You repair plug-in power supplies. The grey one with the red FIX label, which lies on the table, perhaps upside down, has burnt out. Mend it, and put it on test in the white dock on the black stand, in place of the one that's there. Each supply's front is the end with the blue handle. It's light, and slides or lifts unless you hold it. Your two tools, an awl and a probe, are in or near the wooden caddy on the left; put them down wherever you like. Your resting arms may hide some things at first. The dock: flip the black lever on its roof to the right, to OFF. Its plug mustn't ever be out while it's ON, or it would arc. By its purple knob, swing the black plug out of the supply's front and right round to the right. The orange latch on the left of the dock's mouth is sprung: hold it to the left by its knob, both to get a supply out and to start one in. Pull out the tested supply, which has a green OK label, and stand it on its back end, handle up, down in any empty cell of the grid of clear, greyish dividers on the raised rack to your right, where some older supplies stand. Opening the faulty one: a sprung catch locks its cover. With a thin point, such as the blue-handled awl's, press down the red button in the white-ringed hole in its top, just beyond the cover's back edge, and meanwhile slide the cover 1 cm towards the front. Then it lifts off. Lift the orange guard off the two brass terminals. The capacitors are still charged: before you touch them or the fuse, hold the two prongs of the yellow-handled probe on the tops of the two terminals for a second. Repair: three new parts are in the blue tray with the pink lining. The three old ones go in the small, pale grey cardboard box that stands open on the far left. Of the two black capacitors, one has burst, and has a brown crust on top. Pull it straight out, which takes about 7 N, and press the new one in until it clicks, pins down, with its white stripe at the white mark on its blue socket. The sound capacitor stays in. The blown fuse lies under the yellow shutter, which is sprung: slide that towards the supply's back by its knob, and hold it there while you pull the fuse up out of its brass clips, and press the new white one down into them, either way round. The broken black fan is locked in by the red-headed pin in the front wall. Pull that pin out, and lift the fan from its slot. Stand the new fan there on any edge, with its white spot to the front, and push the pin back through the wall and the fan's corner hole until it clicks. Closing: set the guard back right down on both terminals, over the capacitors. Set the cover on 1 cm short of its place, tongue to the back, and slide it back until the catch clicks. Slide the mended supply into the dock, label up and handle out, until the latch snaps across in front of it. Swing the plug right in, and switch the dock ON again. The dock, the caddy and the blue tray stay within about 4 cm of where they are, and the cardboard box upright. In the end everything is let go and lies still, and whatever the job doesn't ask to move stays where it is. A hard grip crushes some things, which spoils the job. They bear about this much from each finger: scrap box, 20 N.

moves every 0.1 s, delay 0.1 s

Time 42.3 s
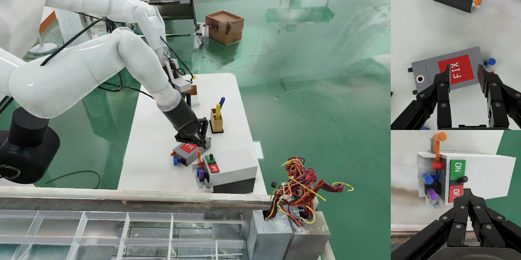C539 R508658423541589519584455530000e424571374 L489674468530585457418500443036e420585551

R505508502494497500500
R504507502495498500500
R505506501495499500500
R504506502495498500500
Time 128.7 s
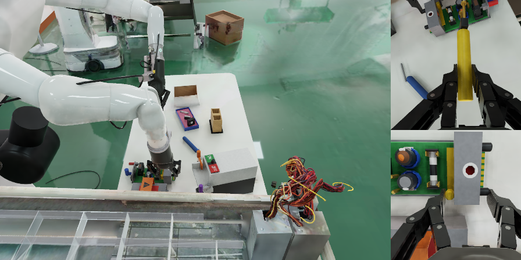C539 R473707431504597526600497497054e424586387 L458678485502574433406524524018e410581565

L506494497498462534490
L508508500497474515490
L508521501497488496490
L503530507498489492490
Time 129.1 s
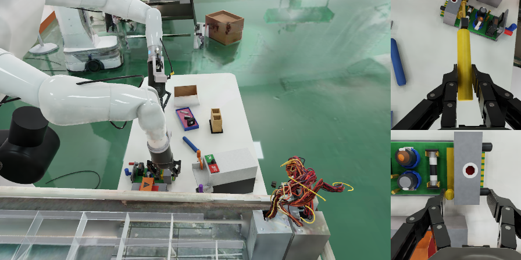C539 R473707431504597526600497497054e424586387 L460679485505574432405482474018e409581566

L507529506497488491490
L506526505497489492490
L507526505497489493490
L508524504497490492490
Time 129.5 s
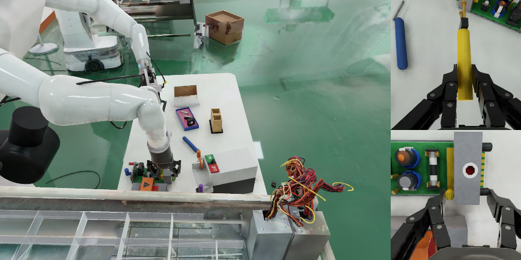C539 R473707431504597526600497497054e424586387 L459695488524570433409493460018e392591572

L506522504498490494490
L507513502498492496490
L507509500498496497490
L508509500498497498490
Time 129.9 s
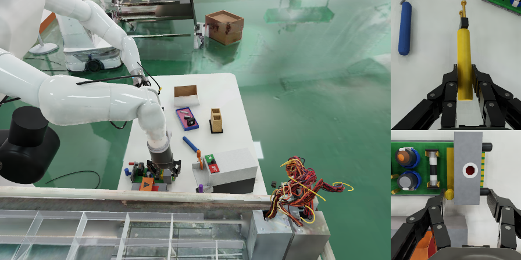C539 R473707431504597526600497497054e424586387 L459705490536567435413499451018e383599571

L507508499498497499490
L507505498
L507503498
L507502498499498498490
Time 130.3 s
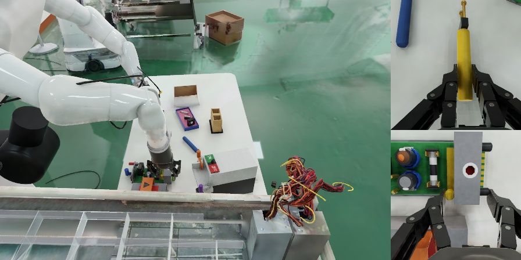C539 R473707431504597526600497497054e424586387 L459709491537566435414499449018e382604568

L507501498
L507502499
L508502499
L506500499
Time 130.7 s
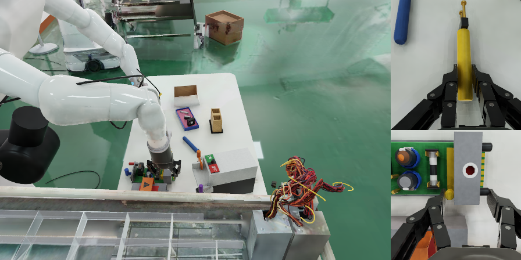C539 R473707431504597526600497497054e424586387 L460712491538566435414500449018e381606566

Re501496497 L506498499499499499523
Re501496497 L505498500500499499523
L506498500500499499519
L506497501500499499505
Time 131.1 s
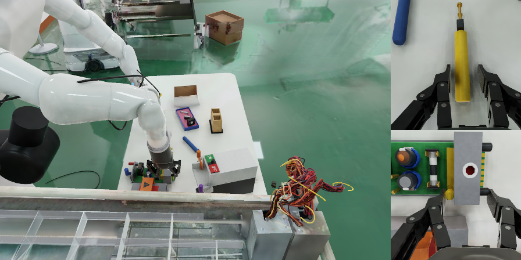C539 R472707431504597526600497497054e425586387 L460712490539565435414500449035e381607566

L506497501
L505497501
L503498500
L502498499
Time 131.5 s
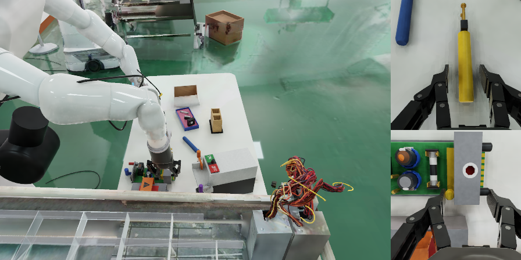C539 R472707431504597526600497497054e425586387 L461712491540565435415500448039e381607566

hold
hold
hold
L493490506500502500487
